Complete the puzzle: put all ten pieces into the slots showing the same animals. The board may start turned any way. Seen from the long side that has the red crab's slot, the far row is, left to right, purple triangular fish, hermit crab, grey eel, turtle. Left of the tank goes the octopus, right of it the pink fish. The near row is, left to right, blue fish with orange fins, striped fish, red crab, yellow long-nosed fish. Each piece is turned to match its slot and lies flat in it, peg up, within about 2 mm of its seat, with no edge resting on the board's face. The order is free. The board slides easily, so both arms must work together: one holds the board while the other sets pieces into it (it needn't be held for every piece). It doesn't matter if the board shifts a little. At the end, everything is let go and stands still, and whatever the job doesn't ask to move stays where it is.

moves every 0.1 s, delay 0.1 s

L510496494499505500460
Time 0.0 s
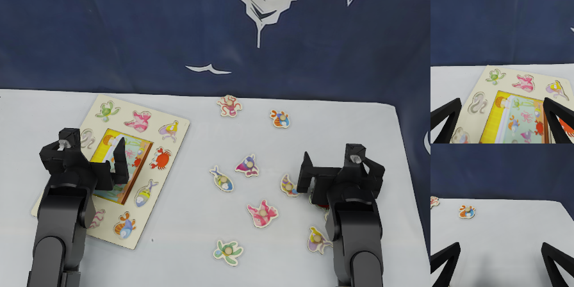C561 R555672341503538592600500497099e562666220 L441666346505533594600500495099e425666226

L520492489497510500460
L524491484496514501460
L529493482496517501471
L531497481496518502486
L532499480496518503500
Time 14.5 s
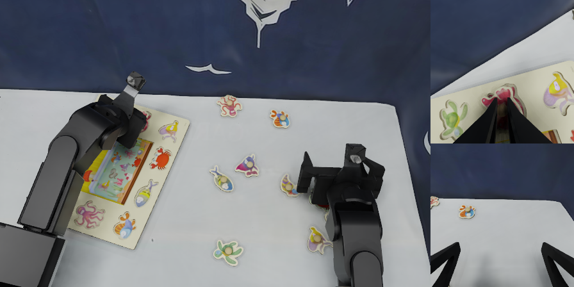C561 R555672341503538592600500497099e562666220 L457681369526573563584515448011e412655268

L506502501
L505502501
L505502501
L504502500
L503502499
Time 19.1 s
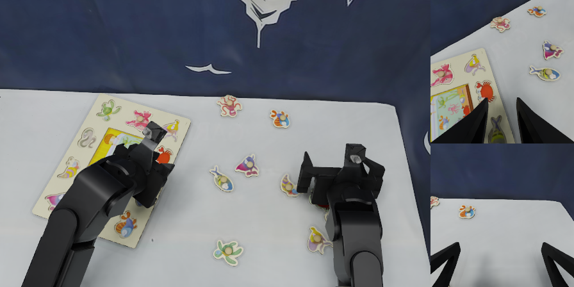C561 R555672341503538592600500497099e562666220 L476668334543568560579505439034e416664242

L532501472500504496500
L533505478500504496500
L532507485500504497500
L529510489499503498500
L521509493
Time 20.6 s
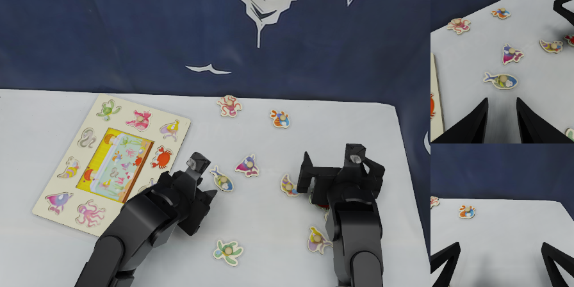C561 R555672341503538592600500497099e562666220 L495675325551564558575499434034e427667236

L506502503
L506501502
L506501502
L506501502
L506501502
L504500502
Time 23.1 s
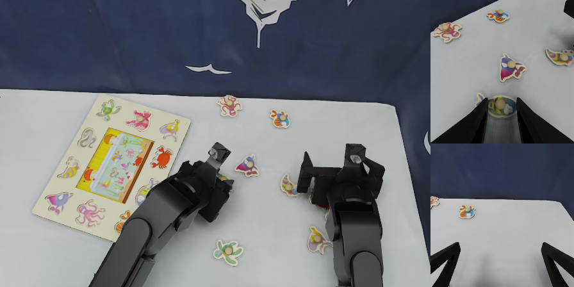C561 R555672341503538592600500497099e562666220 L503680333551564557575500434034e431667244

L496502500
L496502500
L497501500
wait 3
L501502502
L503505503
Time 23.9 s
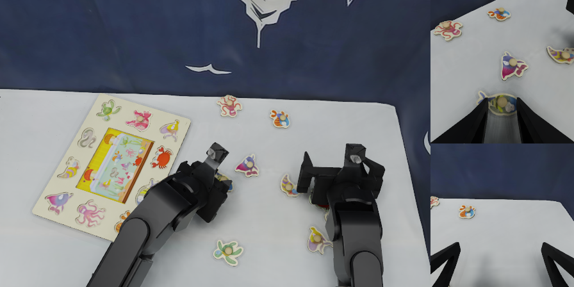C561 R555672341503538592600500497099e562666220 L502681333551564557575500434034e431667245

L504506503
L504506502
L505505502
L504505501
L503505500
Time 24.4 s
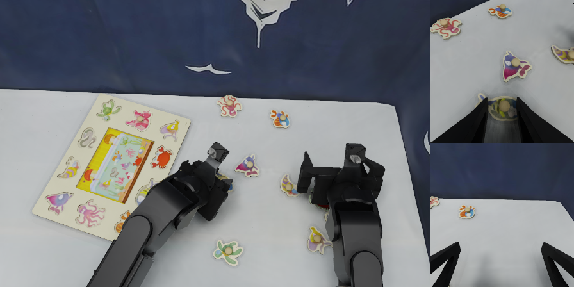C561 R555672341503538592600500497099e562666220 L502683334551564557575499434034e431667246

L503502499e498499502
L503501499e498499502
L502500499501501500466
L499500500501500500466
L499501499500500500481
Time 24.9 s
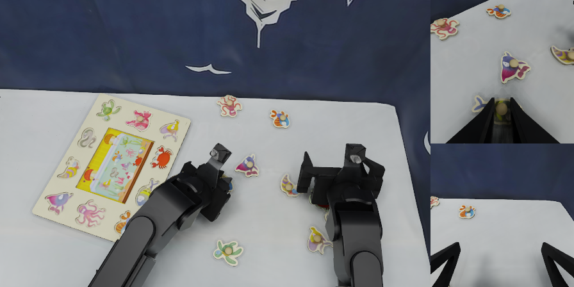C561 R555672341503538592600500497099e562666220 L503684334551564558575500434015e430666246

L500501499500500500489
L500501499500500500489
L500501499499500500489
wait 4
R500500500500500500460 L500493500
R500500500500500500460 L500485500
R490494504499497500460 L493477503502506500490
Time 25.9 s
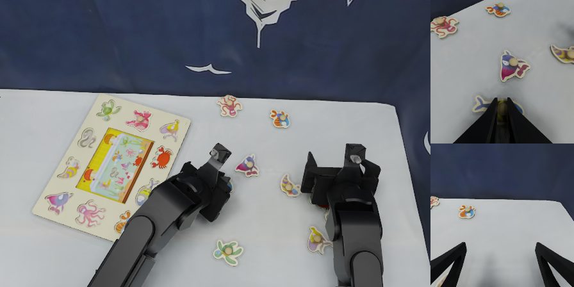C561 R555672341503538592600500497074e562666221 L503684333551566556575499434011e429666247

R479489508498495500460 L487470507504511500490
R468485514499491500460 L476474514506511503490
R464486516499488500469 L478482513505511503490
R466492514498489500490 L482489510504510503490
R467498513497489499500 L482492509503509502490
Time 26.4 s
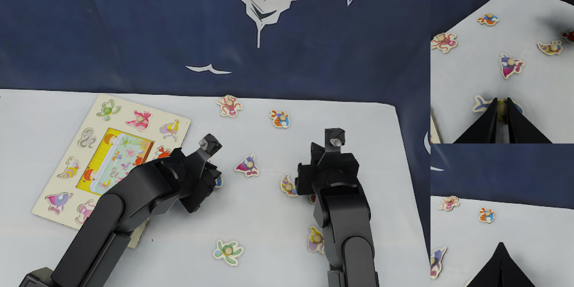C561 R542668346490543590599499512000e562666229 L498675334561565545557503418011e418662255

R465503514496489499500 L481495509502510502490
R463503514495489500500 L480496510502510503490
R476502510497493500500 L485497510502505502490
R475502510498493500500 L488497508502505501490
R468505510496491500500 L488497504502510501490
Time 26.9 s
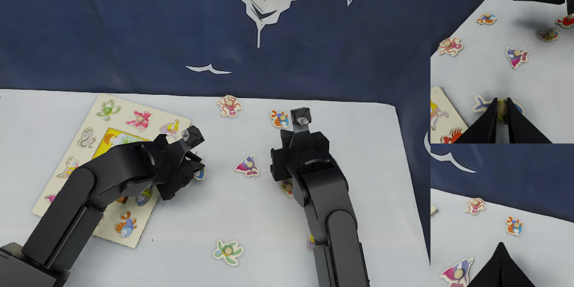C561 R529669351477549584596498527000e562666239 L491674335567566535542505410011e408656263

R460503514496489500500 L480496509503511503490
R472500511498493500500 L485497509502505502490
R474503509497493500500 L490500505501506502490
R469506509496491499500 L491499501502511501490
R460504514496489499500 L482498507503511502490
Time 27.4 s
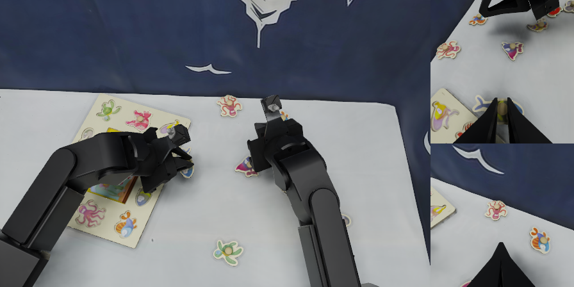C561 R517671356467554578592499540000e560665248 L485673337570566527528509404011e402651267

R472500510498493500500 L485497509502505502490
R474503509497493499500 L488500506501506502490
R469508509495490498500 L491500500501511501490
R460506514496489499500 L483499506502511502490
R473500510498493500500 L486498508502505501490
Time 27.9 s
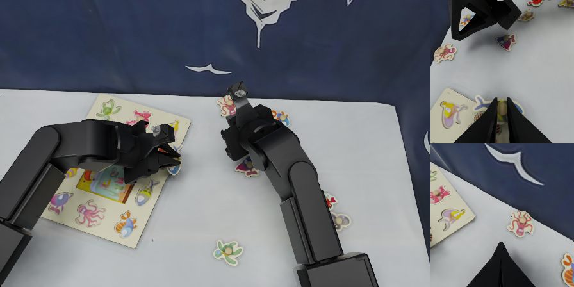C561 R503672362457559568584499554000e557662260 L479672338573566516510513401011e397644274

R474506507497492499500 L487502507501505503490
R469509509496490497500 L488502501502511502490
R462507513495489497500 L482499508503511502490
R459506513496488498500e489481537 L479498508503511502490
R462515510496489497500e490479535 L480501506503512502490
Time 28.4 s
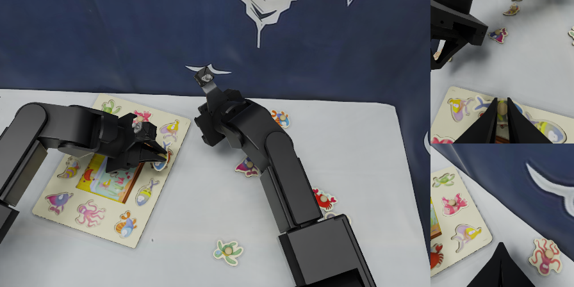C561 R488673368448563558574499567000e553656273 L472672339574567505492517402011e393637280

R474520507496491496500 L486500504502510501490e488474517
R488520499497496498500 L485502501502510501490e484468517
R498520495 L477508494504515504490
R503520493 L487509488501509502490
R505521492 L498509486500503503490
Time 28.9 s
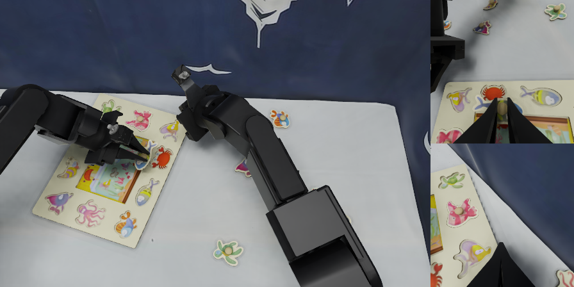C561 R479679370444565551567499574000e551651282 L463674339573567493472521406011e388626286

R503516494 L507505485e493497495
R503510497e507498502 L507506484e492496495
R504508498e508497503 L498508486
R506506499 L501503490
R506503502 L505503489
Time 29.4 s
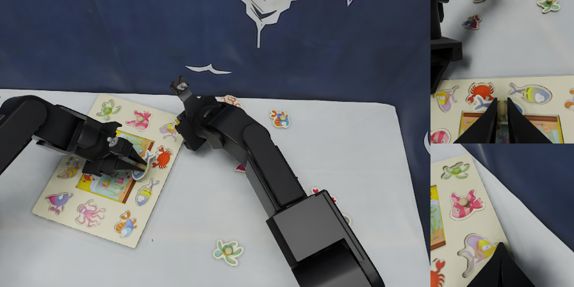C561 R478683368443565550566500575000e552652281 L463676335572569493471521407011e385624285

R506503502 L504505488
R506503502 L503504490e495497497
R506502502 L503504489e494496497
R504502501 L500504490
R502502500 L503499495
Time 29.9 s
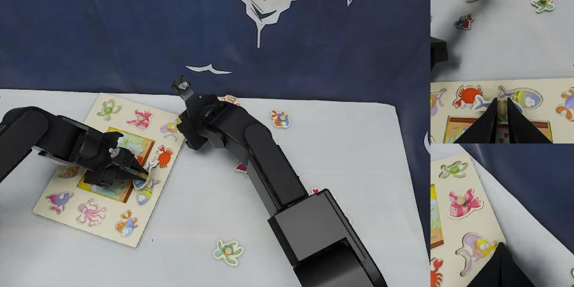C561 R479683368444566550567500575000e552651281 L464679331572569492471520407011e384624283

R501503499e504498503 L503498497
R501502500e504498503 L503498497
R501502499 L503499497
R500502499 L503499497
L502499497
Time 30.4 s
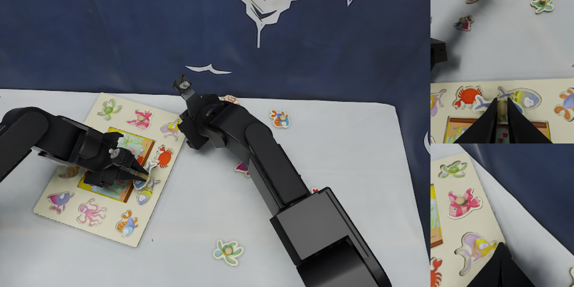C561 R480683368444566550567500575000e553651282 L464679331572569492470521407011e384624283

hold
hold
hold
hold
L501503497
L502504494
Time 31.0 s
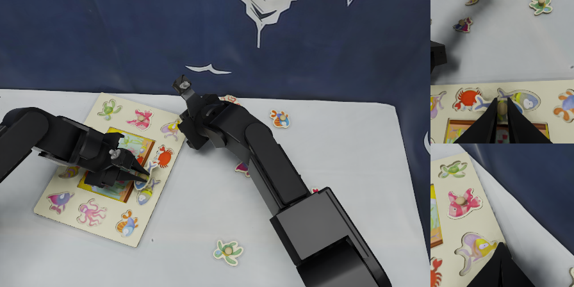C561 R480683368444566550567500575000e553651282 L464678331573568492470521407011e383624283

L502506492
L502506491
L501505493501500501490
L501504493
L501502496
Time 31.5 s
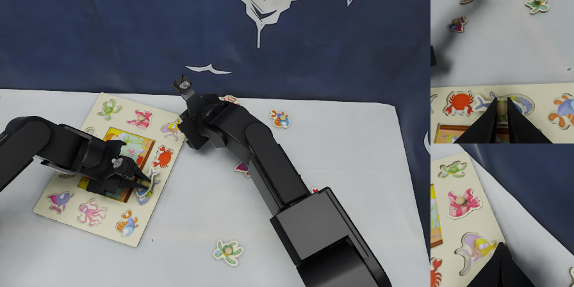C561 R480683368444566550567500575000e553651282 L465681327572569492469521407011e383625281

hold
hold
hold
L501502498
L501503496
L501504494
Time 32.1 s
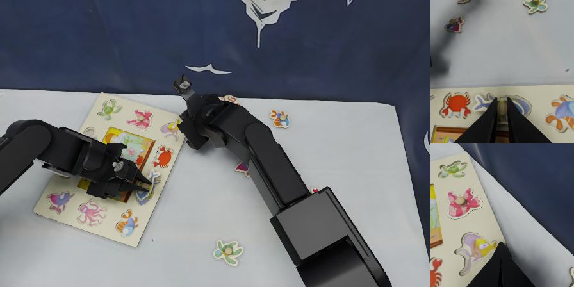C561 R480683368444566550567500575000e553651282 L466681326572569492469521407011e383626280

L500503495
L499502496
L499502496
L500502497
L500501497
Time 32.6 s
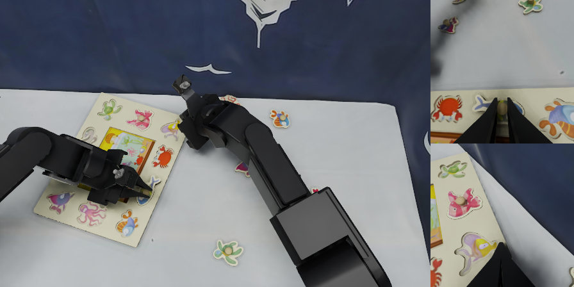C561 R480683368444566550567500575000e553651282 L466682324572569492469521407011e382627279

L500501498
L499502498
L500502498
L499501498
L499501498
L500502498
L500502498
hold
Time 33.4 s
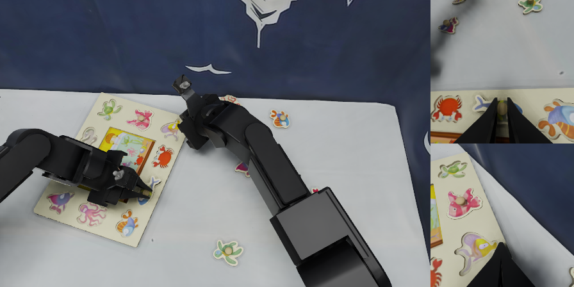C561 R480683368444566550567500575000e553651282 L466682324572569493470522407011e382627278

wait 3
L500501499499500500515
L500501499499500500515
L500501499500499500512
L501498504
L501497503
L500497503
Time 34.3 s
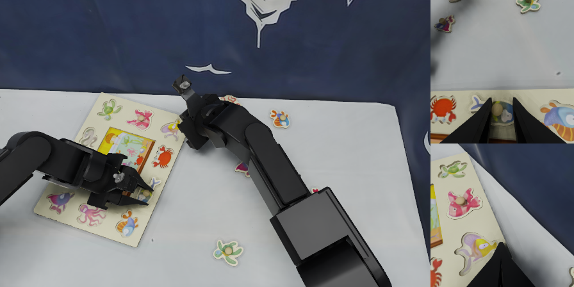C561 R480683368444566550567500575000e553651282 L466683323572569492470521407025e381626278

L500497503
L497491504
L493485504
L478479508
L465474514
L472481516503499501500
L488491513503499502500
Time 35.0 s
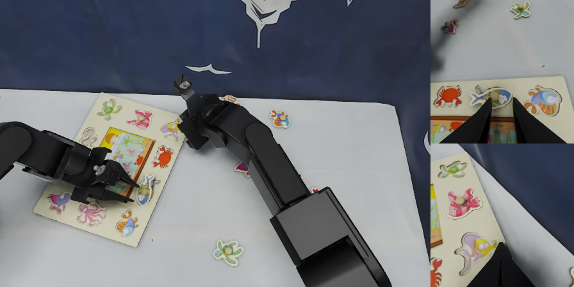C561 R480683368444566550567500575000e553651282 L457676324572569491469520407025e378622277

L501497505
L502497505
L503496505
L503497505
L502497505
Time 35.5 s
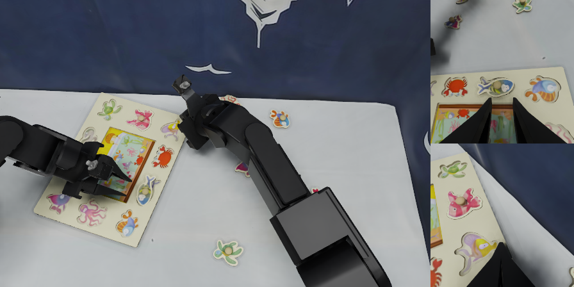C561 R480683368444566550567500575000e553651282 L457676325571569491469520407025e377621277

L500498504
L499499503
hold
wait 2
R498493504 L496491506498504499509
R496485508 L492482511495509499509
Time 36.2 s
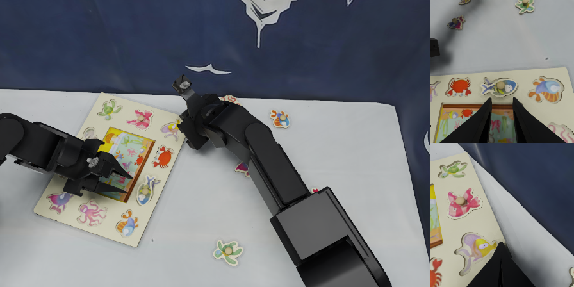C561 R480683368444566550567500575000e554651282 L457675325572568489468520407027e377619279

R503478497 L488483522495512502506
R510471486501499502500 L489491519492515502500e517456548
R507473488503499503500 L494500508493509502500e512467532
R513478487503500502500 L489508507495507507500
R515477480 L491507501492510503500
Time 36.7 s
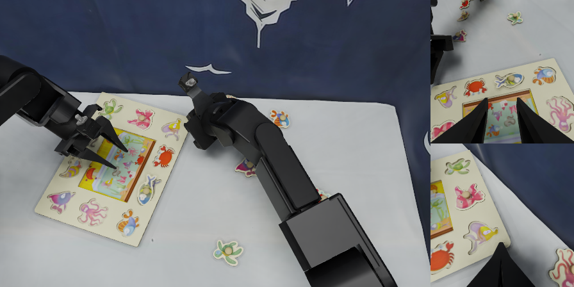C561 R485679364447570547567501574000e558652278 L453666333569564467449512415034e385604297

R518476476503499502500 L491505508494511505500
R520478476 L498506506495510504500
R517476479503499502500 L499514500494508504500
R514477481503499502500 L500518495494507504500
R508482489503499502500 L498514496497505504500
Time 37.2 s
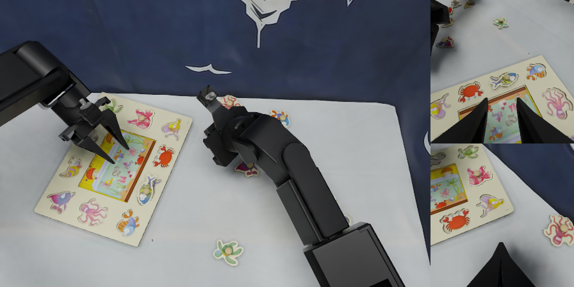C561 R494674353447572546567501575000e565656269 L454667336561562452436503423034e394596306

R506484490503499502500 L500510497499502503500
R506485490 L501510494e503500502
R507486489 L504512491e502502501
R505488491 L502511490
R503488493502500501500 L503508492
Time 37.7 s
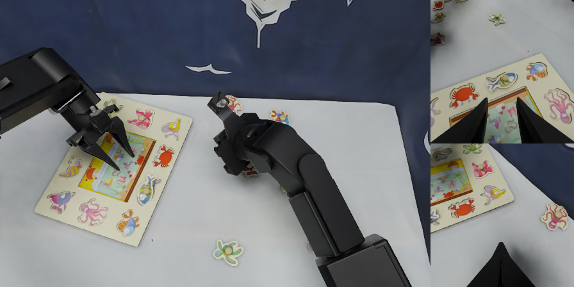C561 R499672348448572546566501575000e569657265 L455671335559564450434501425034e397597309

R501488496 L503506492
R499488499503499502500 L504508490
R499490500503499502500 L505510488
R499490500502500502500 L507511486
R498490500 L508509487
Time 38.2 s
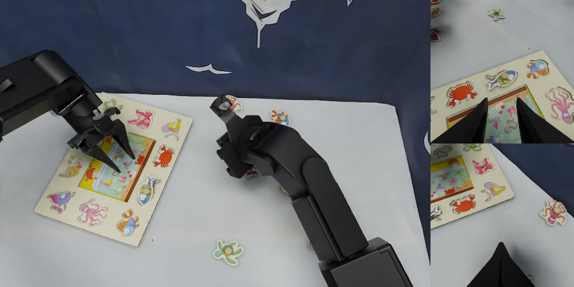C561 R500671346448572546567500574000e570657264 L455673334557565450434500424034e398597309

R497490499502499502500 L507505490
R497493499 L504504492
R499496500 L503504492
R499498500 L503504492
L503504492
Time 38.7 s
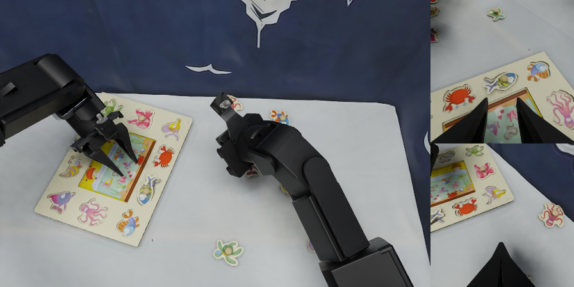C561 R499669346447571547567500575000e570657263 L456674333557565450434500425034e398599308

L503504492
L502503494
L501501497
hold
hold
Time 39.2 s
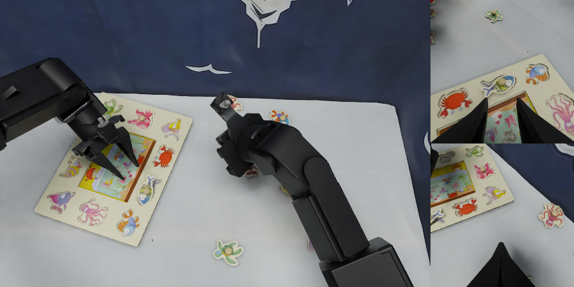C561 R499669346447571547567500575000e570657263 L457675332557564449434499425034e398600308

L505504495
L509508492
L511508490
L510506492
L508503496
L506502497
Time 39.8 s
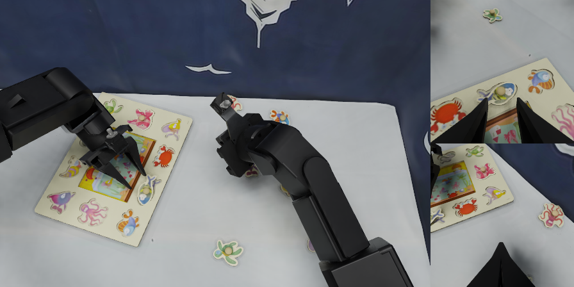C561 R499669346447571547567500575000e570657263 L461678328557564449434499425034e398603307

L506503496
L506504495
L506504495
L505503496
L503501498
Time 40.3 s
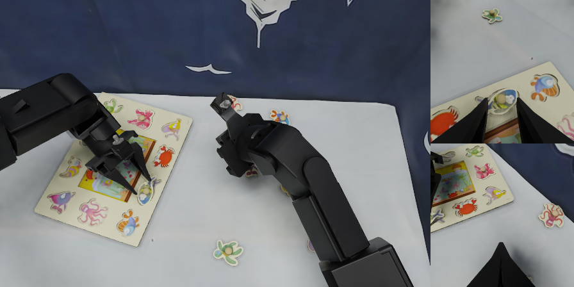C561 R499669346447571547567500575000e570657263 L463680326557564449434499425034e398605307

Le501496502
Le501495502
L496501501
L496499504
L497499504
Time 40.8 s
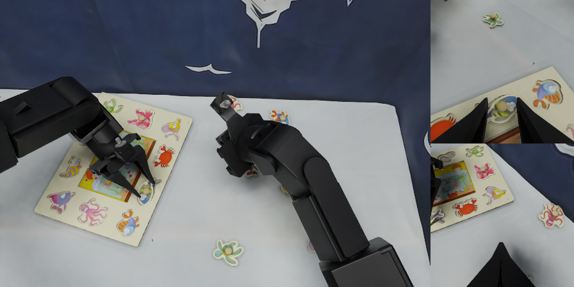C561 R499669346447571547567500575000e570657263 L465680325559562448434500425034e399606307

L497500503
L498501501
hold
hold
hold
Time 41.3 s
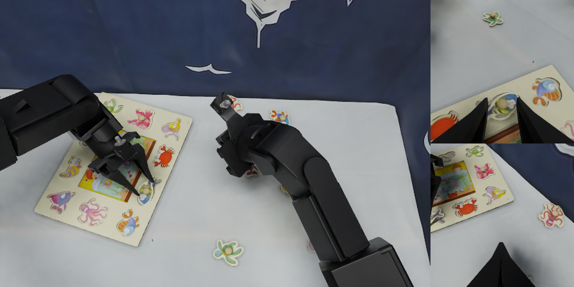C561 R499669346447571547567500575000e570657263 L464680326558563448434500425034e399605307

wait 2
L501503499
L502505497
L503506496
L503507496
L503508495
L501510495
